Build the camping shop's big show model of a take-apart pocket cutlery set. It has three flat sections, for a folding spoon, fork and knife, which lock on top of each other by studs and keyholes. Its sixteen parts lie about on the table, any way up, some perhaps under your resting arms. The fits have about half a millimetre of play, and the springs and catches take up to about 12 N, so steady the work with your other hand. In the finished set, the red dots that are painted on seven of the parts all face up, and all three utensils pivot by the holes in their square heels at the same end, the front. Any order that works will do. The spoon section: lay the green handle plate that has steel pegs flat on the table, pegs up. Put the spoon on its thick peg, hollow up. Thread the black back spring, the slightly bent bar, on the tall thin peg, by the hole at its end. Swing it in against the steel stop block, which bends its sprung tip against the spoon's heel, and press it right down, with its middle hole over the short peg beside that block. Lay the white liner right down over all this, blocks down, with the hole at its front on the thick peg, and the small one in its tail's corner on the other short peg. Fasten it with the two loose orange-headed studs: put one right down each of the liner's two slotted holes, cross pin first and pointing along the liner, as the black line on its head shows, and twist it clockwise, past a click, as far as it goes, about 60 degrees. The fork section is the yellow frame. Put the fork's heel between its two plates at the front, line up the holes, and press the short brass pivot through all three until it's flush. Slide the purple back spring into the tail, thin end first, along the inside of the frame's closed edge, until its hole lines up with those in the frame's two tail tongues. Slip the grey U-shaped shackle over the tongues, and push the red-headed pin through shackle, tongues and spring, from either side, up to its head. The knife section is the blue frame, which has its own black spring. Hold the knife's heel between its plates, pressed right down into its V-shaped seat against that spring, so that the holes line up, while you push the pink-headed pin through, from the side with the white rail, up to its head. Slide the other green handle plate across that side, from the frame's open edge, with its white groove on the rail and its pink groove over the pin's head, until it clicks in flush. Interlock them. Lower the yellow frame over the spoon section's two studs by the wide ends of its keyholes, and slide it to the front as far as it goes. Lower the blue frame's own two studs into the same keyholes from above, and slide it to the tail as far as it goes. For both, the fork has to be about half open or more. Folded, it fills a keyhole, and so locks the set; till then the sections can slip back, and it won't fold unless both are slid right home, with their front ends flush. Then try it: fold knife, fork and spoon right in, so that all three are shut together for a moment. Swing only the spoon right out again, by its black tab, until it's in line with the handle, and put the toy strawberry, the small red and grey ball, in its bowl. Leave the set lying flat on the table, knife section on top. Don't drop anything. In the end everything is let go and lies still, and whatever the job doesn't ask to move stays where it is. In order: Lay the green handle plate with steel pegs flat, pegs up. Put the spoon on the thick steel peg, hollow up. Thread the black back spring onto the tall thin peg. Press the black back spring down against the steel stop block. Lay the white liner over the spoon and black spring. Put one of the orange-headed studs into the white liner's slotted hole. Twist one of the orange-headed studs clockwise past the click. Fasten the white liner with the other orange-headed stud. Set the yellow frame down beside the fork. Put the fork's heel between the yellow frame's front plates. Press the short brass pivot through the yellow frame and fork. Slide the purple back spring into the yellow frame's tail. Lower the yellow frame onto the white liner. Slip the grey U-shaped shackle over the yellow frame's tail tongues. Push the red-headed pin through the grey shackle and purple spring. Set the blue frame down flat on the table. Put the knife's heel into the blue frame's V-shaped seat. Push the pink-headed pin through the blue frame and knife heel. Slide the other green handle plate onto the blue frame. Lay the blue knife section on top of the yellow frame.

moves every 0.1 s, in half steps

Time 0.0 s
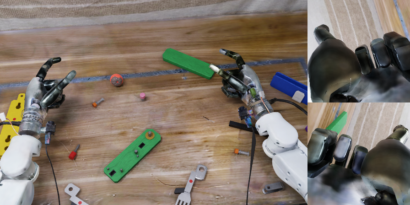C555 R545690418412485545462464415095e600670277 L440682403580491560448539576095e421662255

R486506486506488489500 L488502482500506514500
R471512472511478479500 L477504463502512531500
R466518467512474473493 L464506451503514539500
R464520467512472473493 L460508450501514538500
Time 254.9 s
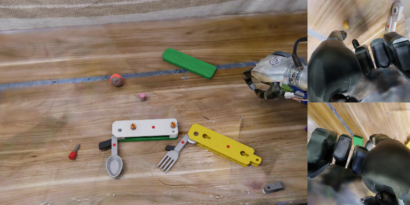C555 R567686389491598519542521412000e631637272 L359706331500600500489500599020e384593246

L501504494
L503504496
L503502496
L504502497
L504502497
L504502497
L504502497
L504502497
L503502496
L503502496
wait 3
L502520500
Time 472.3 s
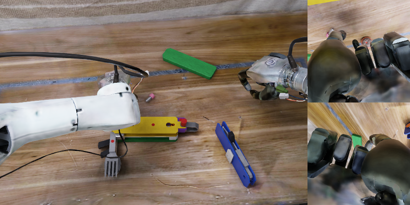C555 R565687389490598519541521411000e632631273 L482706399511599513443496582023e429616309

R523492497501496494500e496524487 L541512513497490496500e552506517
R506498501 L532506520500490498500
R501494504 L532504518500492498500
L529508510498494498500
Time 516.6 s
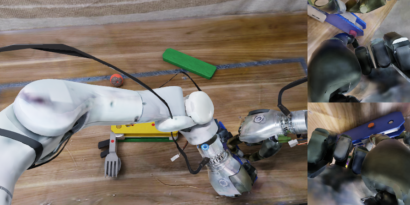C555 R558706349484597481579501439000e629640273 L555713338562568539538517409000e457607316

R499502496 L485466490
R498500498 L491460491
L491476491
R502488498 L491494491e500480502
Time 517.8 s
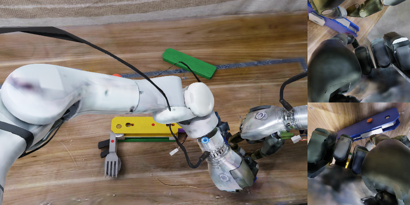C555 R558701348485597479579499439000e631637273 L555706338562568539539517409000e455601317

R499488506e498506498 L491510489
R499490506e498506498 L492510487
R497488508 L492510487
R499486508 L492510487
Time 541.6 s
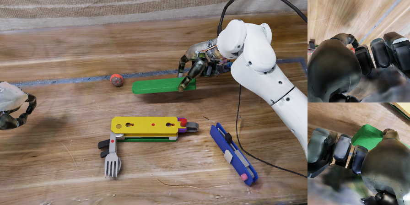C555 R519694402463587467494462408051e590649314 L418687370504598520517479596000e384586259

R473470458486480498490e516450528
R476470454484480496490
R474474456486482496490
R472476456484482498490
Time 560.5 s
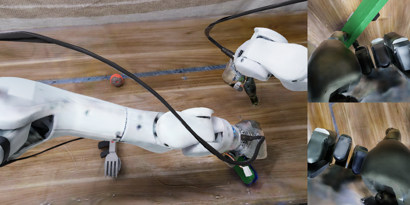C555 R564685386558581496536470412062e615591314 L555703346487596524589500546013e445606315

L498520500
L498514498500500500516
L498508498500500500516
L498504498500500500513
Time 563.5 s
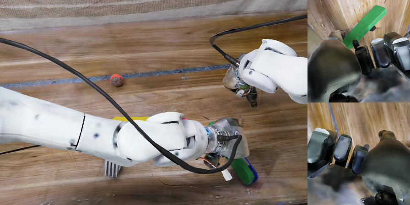C555 R562686381553585502541477412034e620593308 L539690340489597523583496556024e426600311

R469526427506484517476 L423478490501486494500
R469526427506486517474 L421482488499486494500
R471526426506486517490 L422482492499486494500
R481518449501492510500 L450488495501490496500
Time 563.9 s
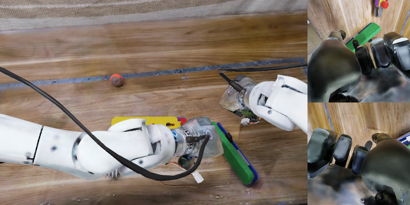C555 R558690369543590511551486415006e628598297 L525686338491597522577493563024e412598303

R481518449500492512493 L452490498501490496500e453504461
R477516447506488515493 L440488498501488496500
R476526424506488517500 L422488498499486496500
R481520447501492510500 L450494497499490496500
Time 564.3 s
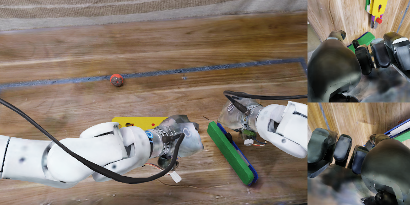C555 R554693360534592517557494418000e632601288 L514684338492597521572491569024e402598294

R485522458503494508500e505486478 L451492504501490496500
R488532456503494508500 L439492504501490494500
R488540450501492510500 L422492508499486494500
R494526469499496506500 L420494512499484494500
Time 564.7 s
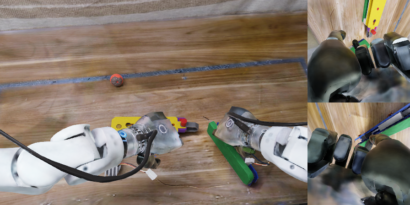C555 R551697353527594522561501421000e633599284 L503682340494598521567489574024e394596284

R504514484 L422492514501484494500
L422494514501486494500
L451496508501490496500
L448496511501490496500
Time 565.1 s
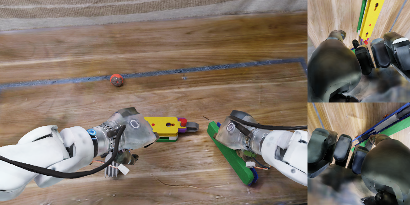C555 R551698352527594521561500421000e633599284 L490681342495598520560486579024e387596271

L438494512501488496500
L421494518501484496500
L448496513501490496500
L448498513501490496500
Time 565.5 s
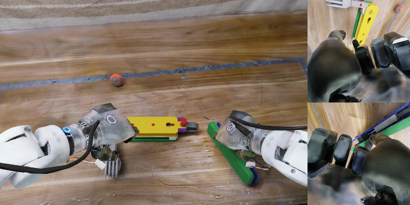C555 R551698352527594521561500421000e633599284 L479680344496598520554485583024e384596260

L440498512501488496500
L421498518501484494500
L448498511501490496500
L448500515499490496500
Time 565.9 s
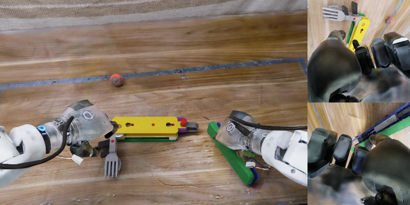C555 R551698352527594521561500421000e633599284 L468680346498598520548483586024e383595252

L441500518499490496500
L422500528501486496500
L423498532503486496500
L425500532503486496500
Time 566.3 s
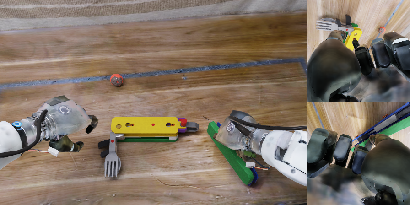C555 R551698352527594521561500421000e633599284 L455681351500598520540482590024e383590249

L425502532501486496500
L453502520500492498500
L453504522501492496500
L448508525501490494500
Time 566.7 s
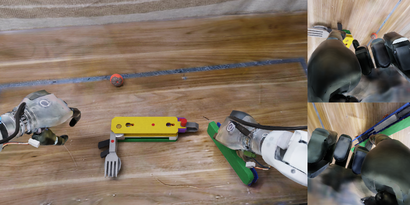C555 R551698352527594521561500421000e633599284 L445681356501598520534481592024e383589249

L427512533501486496500
L457510519500492498500
L457512521500494498500
L450512528501492496500
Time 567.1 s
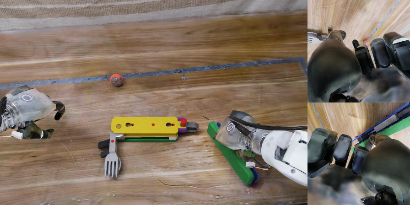C555 R551698352527594521561500421000e633599284 L435682361503598520527480594024e383588250

L435516534500490498500
L457514521498494498500
L466512516498494500500
L470510514500494498500
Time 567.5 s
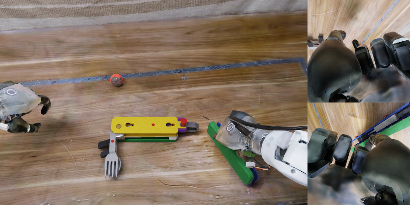C555 R551698352527594521561500421000e633599284 L427684365503598520523480595024e384587254

L470510516
L474512511498496498500
L481510510
L485506506
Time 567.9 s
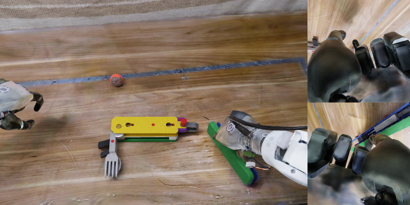C555 R551698352527594521561500421000e633599284 L421685368504598520519480596024e384587257

L487506506500498500500
L487506506
L487506506
L487506506500498498500
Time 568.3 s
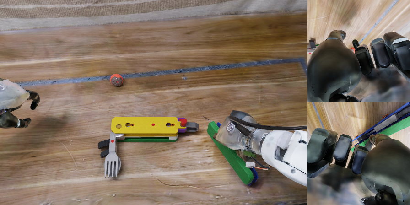C555 R551698352527594521561500421000e633599284 L419685370504598520518479596024e384586258

L494506503
L498506498e501492506
L503504496e501492506
hold
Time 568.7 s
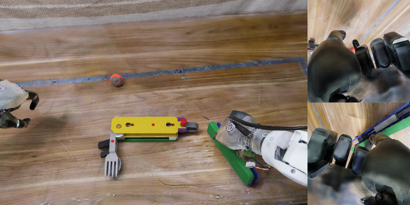C555 R551698352527594521561500421000e633599285 L418686370504598520518479596024e385586259

hold
R500510500
R500520500
R500522502
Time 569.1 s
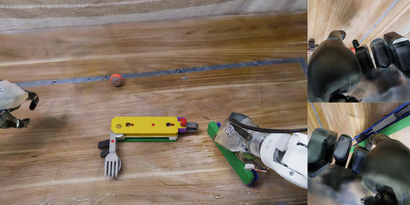C555 R551701352527594521561500421000e632598287 L418686370504598520518479596024e385585259

R502518502
R501516504
R502516502
R502516502
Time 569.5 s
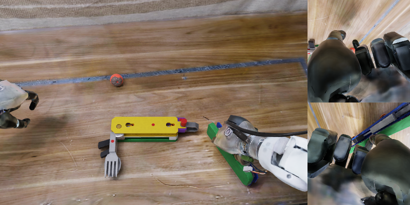C555 R551704352527594521561500421000e631598291 L418686370504598520518479596024e385585259

R502516502
R502516502
R502516502
R502516502
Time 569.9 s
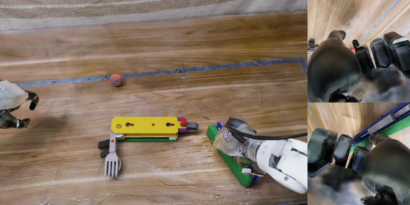C555 R551706352527594521561500421000e630599293 L418686370504598520518479596024e385585259

R502516502
R502510502
R504506501
R506506499
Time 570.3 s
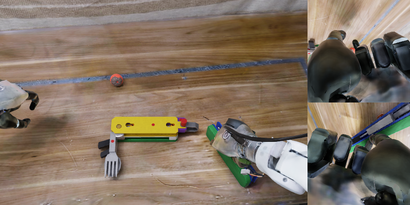C555 R550707352526594522561501421000e629599295 L418686370504598520518479596024e385585259

R506506499
R506506499
R506506499
R506506499
R506506499
R506506499
R506506499
R506506499
R506506499
R506506499
R506500499
R506494499
R504480499
R500464500
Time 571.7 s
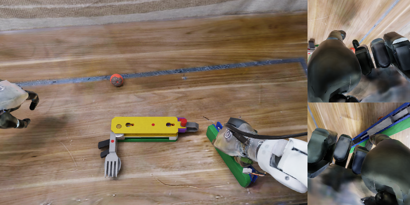C555 R551705352527594521561500421000e630599292 L418686370504598520518479596024e385585259

R498456502
R498456502
R498474502
R498490502
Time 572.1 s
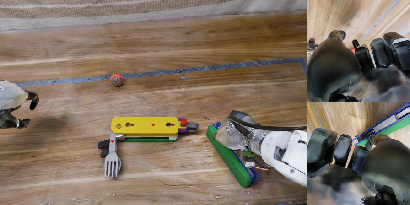C555 R551699352527594521561500421000e632598285 L418686370504598520518479596024e385585259

hold
hold
R499486522498484500514
R498470546498468500509
R505458569502464500511
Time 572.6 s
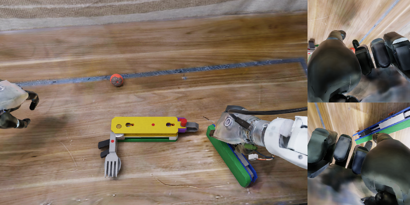C555 R549696356523595523573499431008e633595284 L418686370504598520518479596024e385585259

R507460566502464500507
R509470554500464500512
R510472550500464500509
R509480538500464500512
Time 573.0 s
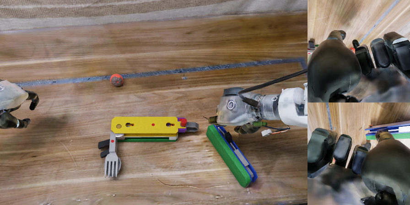C555 R549690364515595527589499454022e630586289 L418686370504598520518479596024e385585259

R510488530500464500509
R510496517498462500512
R510498513498464500509e481488534
R511500510498464500511e482496532
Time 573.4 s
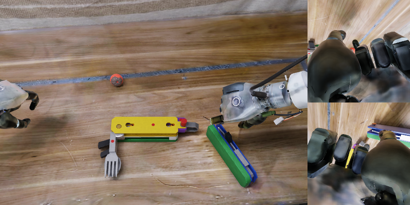C555 R550689366507596529598499480036e626581296 L418686370504598520518479596024e385585259

R507500509498464500507
R505500505498462500507
R508506499498462500505
R510514489498464500500e484508528
